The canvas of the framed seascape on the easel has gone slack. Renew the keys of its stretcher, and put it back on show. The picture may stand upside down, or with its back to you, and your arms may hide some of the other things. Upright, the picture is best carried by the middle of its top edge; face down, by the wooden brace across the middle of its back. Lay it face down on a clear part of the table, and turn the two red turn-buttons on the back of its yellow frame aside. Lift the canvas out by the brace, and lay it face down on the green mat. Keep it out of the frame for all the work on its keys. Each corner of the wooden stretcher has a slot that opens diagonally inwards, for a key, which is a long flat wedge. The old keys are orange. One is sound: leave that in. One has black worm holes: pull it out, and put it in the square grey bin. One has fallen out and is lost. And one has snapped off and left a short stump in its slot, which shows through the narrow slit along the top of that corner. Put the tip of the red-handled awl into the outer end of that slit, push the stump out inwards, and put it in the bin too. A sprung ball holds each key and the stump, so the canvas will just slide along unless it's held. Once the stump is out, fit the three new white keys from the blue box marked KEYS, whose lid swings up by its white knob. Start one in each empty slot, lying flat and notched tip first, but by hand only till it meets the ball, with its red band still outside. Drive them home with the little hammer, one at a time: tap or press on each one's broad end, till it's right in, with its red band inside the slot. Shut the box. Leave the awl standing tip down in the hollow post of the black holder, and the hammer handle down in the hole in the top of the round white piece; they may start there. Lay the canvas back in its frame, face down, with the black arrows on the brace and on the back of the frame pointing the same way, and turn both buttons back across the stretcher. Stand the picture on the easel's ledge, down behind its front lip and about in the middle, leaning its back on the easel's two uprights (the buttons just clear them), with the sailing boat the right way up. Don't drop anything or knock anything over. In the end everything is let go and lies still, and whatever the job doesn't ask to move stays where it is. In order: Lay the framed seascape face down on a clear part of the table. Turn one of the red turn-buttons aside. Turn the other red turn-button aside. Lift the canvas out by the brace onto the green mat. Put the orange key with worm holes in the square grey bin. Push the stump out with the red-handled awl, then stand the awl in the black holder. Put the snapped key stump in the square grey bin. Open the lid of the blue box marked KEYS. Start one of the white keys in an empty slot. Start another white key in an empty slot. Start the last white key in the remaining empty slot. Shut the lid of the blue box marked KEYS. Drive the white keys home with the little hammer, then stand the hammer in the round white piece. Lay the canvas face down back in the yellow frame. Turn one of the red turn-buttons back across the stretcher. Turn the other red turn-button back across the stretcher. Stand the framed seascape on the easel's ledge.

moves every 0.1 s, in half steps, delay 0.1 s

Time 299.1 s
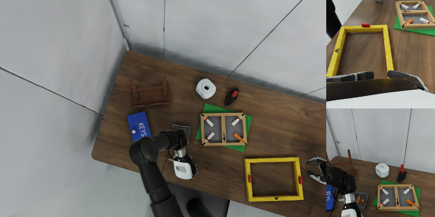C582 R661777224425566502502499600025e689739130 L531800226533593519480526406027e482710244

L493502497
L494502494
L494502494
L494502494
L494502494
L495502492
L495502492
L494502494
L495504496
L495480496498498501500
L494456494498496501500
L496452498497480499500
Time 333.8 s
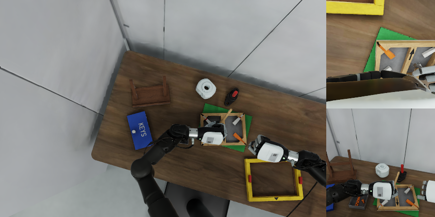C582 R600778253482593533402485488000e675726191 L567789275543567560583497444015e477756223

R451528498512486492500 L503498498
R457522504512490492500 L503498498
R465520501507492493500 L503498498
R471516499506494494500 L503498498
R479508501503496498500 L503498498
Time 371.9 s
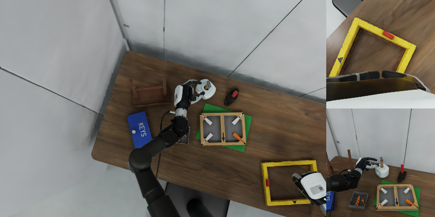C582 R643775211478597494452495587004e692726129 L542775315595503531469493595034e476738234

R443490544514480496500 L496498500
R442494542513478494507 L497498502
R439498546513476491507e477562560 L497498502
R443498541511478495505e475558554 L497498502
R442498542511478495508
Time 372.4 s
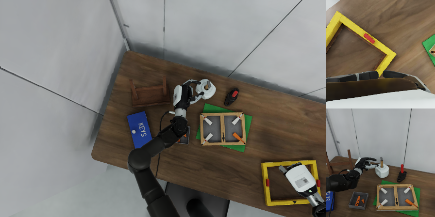C582 R630775221485599501436490576008e689740142 L541775315595503531469493595034e475738233

R445498547515478490508
R447500543513480491505
R443506541510478494507
R441508545512476492507
R446506542512478492506
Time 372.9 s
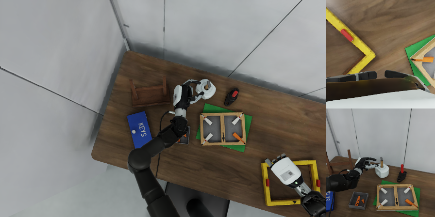C582 R618775231491599509423487562015e683749155 L541775315595502532469493595034e475738233

R443506541512478492508
R443510544513476491507
R445510540512478492505
R445512540512478492508
R443514544513476491508
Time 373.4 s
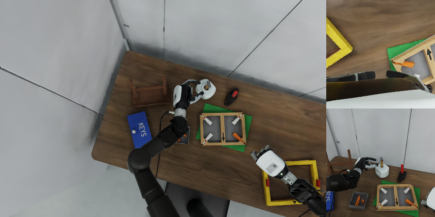C582 R605778240495598518412487546021e676753168 L541775315595502532468493595034e475738233

R447514539512480492506e479484561
R446518542512480492507e480476565
R444520546514476489507
R451520543512478490505
R447520539511478491505
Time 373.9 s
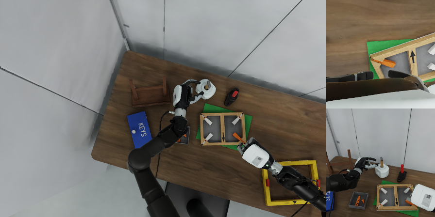C582 R593782250498596529404490527027e670751181 L541775315595502532468493595034e475738233

R444524543511478491505e463476564
R445524540511480491500e464470566
R454520539512482490500
R462518534511484491500
R466518529507486493500
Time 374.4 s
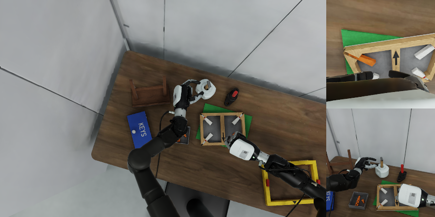C582 R581787259499593537401494510029e662748193 L541775315595502532468493595034e475738233

R472516523506488494500e473478536
R477512517504490495500e478476533
R489506512504494495500
R490502511503496498500
R489504509503496498500
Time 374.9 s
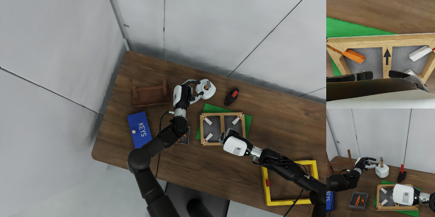C582 R576790263499591541400498502029e656745200 L541775315595502532468493595034e475738233

R488506510503496498500
R487506509503494498500e486484519
R487506509503494498500e487482520
R489506509502496496500
R493502507
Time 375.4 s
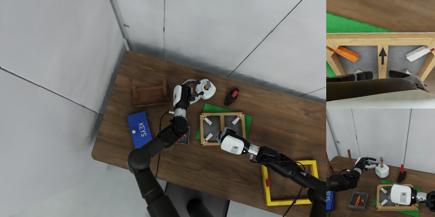C582 R573792265499590543400500498029e653743203 L541775316595502532468493595034e475738233

R497500502
hold
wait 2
R499512506
R500522512
R501522509
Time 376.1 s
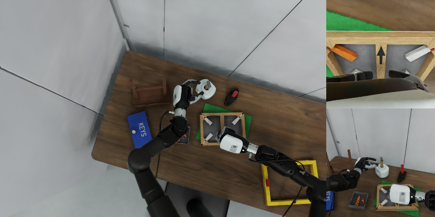C582 R572793266499590543400500498029e652743204 L541775316595502532468493595034e475738233

R500522507
R499520506
R499520506
R499518506
R499518506
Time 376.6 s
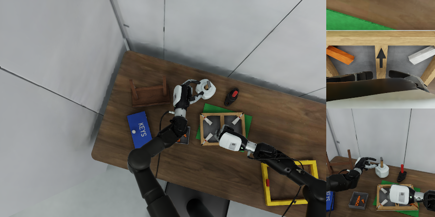C582 R572797268499590543400500498029e649745204 L541775316595502532468493595034e475738233

R499518506
R499514506500500500486
R499510506500500500486
R500506504500500500476
R500504500500500500483
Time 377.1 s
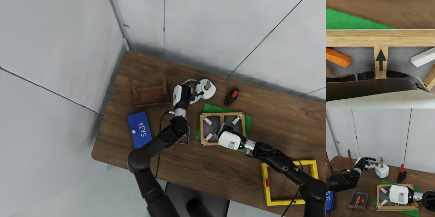C582 R572799270499590543400499498019e648746204 L541775316595502532468493595034e475738233

R500502500500500500487
R500502500500500500487e500494504
R502504499500500500487
R501504497
R501504497
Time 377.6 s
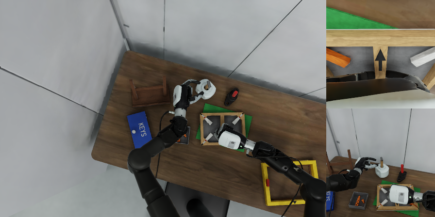C582 R572799270498590543400499498018e648745205 L541775316595502532468493595034e475738233

R501504497
R501504497
R501504497
R502506496
R502504499
hold
R503478501
R506454501
R506438498
R508428502
R525436487
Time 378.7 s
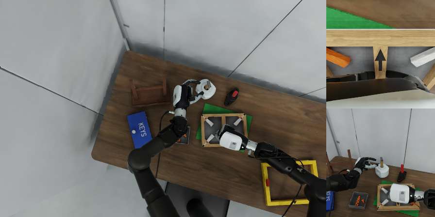C582 R573794268500591541400501498018e651742205 L541775316595502532468493595034e475738233

R541446471
R558460461
R561464458500502500490e567462467
R560466457e564460463
R540474474
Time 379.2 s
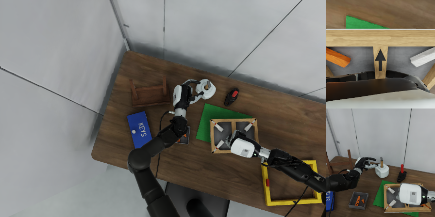C582 R584786260500591541400501498018e663735199 L541775316595502532468493595034e475738233

R540474474
R548472467503500501490
R556470454
R544480472
R543482470
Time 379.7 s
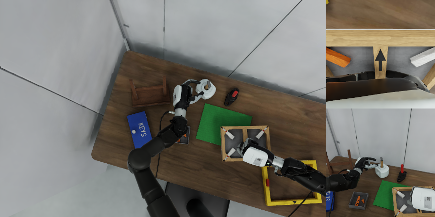C582 R595781251501591541400502498018e674729191 L541775316595502532468493595034e475738233

R547482463501498502490
R558480453
R545486471
R544488469
R548486460502498499490
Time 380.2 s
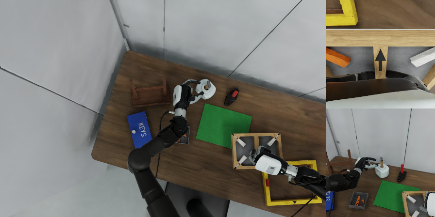C582 R606779243500592540400501498018e683724180 L541775316595502532468493595034e475738233

R560486452
R544492469
R544492469
R548492460
R560492452500498500490
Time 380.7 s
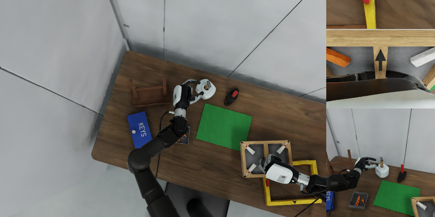C582 R617778233500592540400502496018e689720170 L541775316595502532468493595034e475738233

R547496470e516472459
R545498471
R552494467
R563496457
R550500470
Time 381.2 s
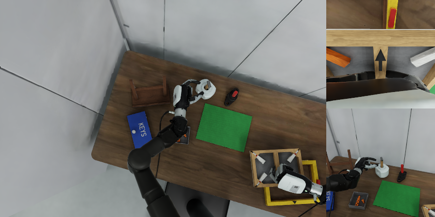C582 R628777224499592539400501494017e693714159 L541775316595502532468493595034e475738233

R547504470
R551502465
R562504456502500499490
R549506469
R547508470
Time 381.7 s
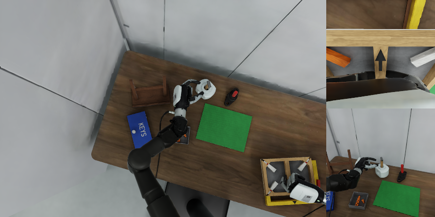C582 R640779214500592539400502495017e695710148 L541775316595502532468493595034e475738233

R547506465
R550510463499500498490
R540510474
R530508483
R522508486
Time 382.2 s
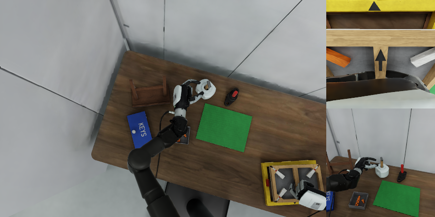C582 R650782207500593538400502495017e695708142 L541775316595502532468493595035e475738233

R522510486
R517508489
R507508496
R500510500
R498512501
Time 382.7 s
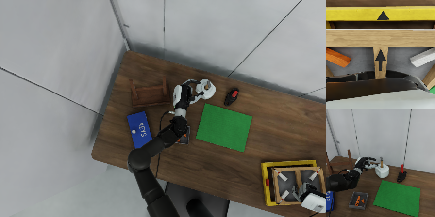C582 R653784204501593538400503496017e695709141 L541775316595502532468493595035e475738233

R498514501
R499514503
R497510502
R497504502
hold
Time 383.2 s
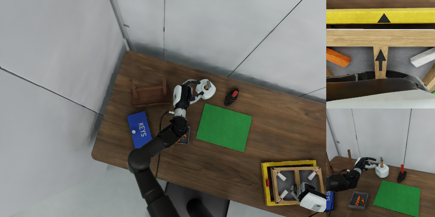C582 R654788204501593538400503496017e695711142 L541775316595502532468493595035e475738233

R498498504
R498496504
R498496504
R499496503
R499496503
R499496503
R498496504
R498496504
R499496503
R499496503
R499496503
R496508505502494499490
R494518509503492498490
R494522509
R496520505
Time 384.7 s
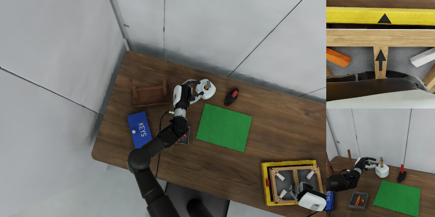C582 R653790205501592539400504493017e695713143 L541775316595502532468493595035e475738233

R495514503
R492508505
R492504510
R493502512
R497506507505500504490e498522494
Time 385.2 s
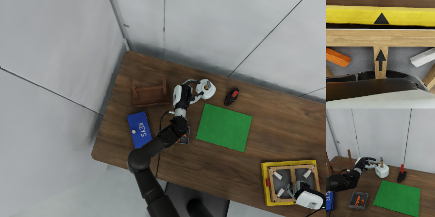C582 R652793206500592539400504492017e695716145 L541775316595502532468493595035e475738233

R499510503509500506490e497530488
R502516499510500508490
R501518494507500507490
R501518497503500505490
R502518499
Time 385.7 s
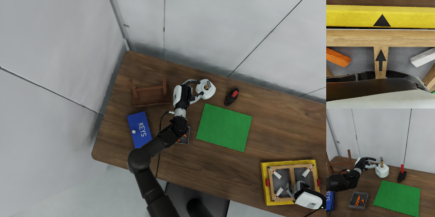C582 R652795206496589545400499492017e694721144 L541775316595502532468493595035e475738233

R502520499e496526490
R501520497e494528487
R501522494
R503522493
R504518495
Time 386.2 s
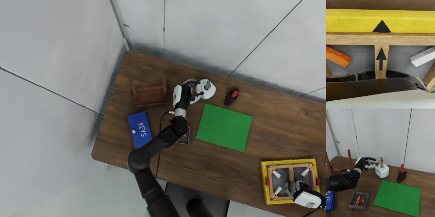C582 R652797207495589546400498492017e693725143 L541775316595502532468493595035e475738233

R501508497
R502508499
R501506497
R501506497
R501506497
R501506497
R501506497
R501506497
R501506497
R501504497
R501504497
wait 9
R500500500500500500514
hold
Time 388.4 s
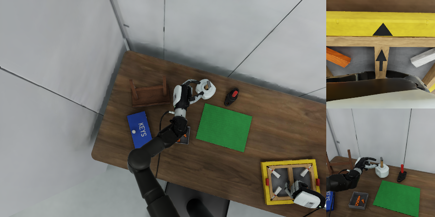C582 R652799206495589546400498492017e693726143 L541775316595502532468493595035e475738233

hold
R500494504503500501494
R499494506503500501493
R500496504
R500496504
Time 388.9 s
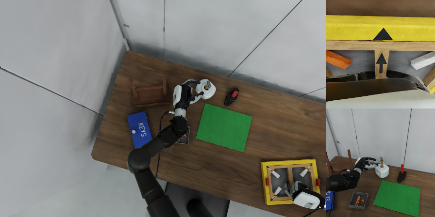C582 R652800205495589545400499492019e693727143 L541775316595502532468493595035e475738233

R499496503
R499496503
R500494500501500502519
R503490498501500502519
R502492499501500502511
R501492502503500501505
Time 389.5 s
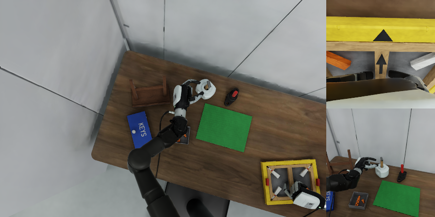C582 R652800205495589545400499491028e693727142 L541775316595502532468493595035e475738233

R501494502
R501494502
R501494502
R499494503
R500494504
R502494503
R500494504
R499494503
R499494503
R499494503
R499494503
R500494504
R502494503
R500470504
R500446504
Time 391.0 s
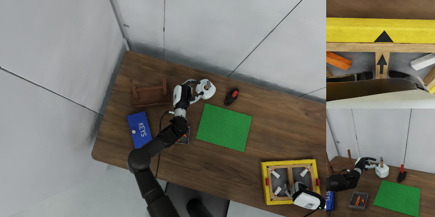C582 R652799204495589545400499491029e693725142 L541775316595502532468493595035e475738233

R506432506499500498500
R513428509
R538434511493506493500
R561440513487510487500
R576454515485512484496
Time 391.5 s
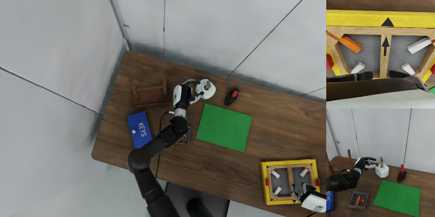C582 R656787204498592540400501493029e695715139 L541775316595502532468493595035e475738233

R582464517485512484500
R565476513487510487500
R555490512489510490500
R547504510491510494500
R543510508491510494500
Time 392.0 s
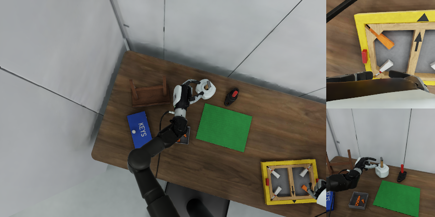C582 R672783206512596527401512501029e695708139 L541775316595502532468493595035e475738233

R532508506492508495500
R520504506493506497500
R515504505
R512506504497502499500
R512506504497504499500e499490517
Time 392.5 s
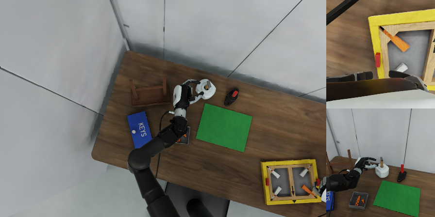C582 R679785206516596521401515506029e695709141 L541775316595502532468493595035e475738233

R511506502e500488519
R513504506499502498500
R513502509499502498500
R507500507
R500498504
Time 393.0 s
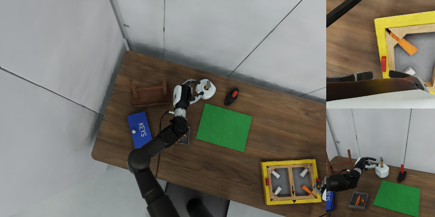C582 R682787206519597518402518507029e695708143 L541775316595502532468493595035e475738233

R498498504
R498496504
R498496504
R498496504
R498496504
R498496504
R498498504
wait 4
R501508502500492500500
R501518502500482500500
R503528501499478498500
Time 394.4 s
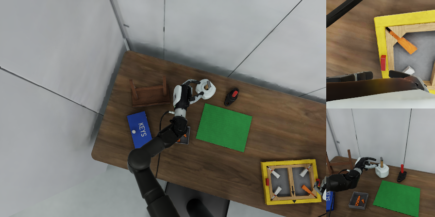C582 R682788206517597519401516504029e695709145 L541775316595502532468493595035e475738233

R502532503499480498500
R501530502500490496500
R501518502
R501504502e497490518
Re499490513
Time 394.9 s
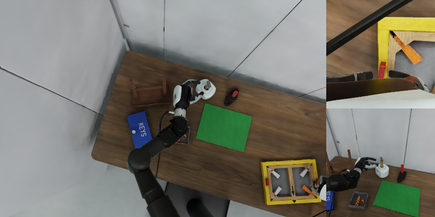C582 R682794207517597520402519495029e694711151 L541775316595502532468493595035e475738233

hold
hold
hold
hold
R501508502499498503482
